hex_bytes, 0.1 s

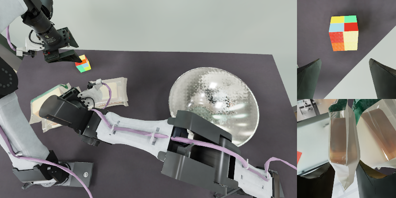R -333 452 174, -69 41 60, 25 91 -34, 32. L -313 469 408, 1 100 2, -35 -2 94, 82. Camera 561, -2 92 39, 100 2 0

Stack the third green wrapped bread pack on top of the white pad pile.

800800800800800800AB28008058048008008000EB
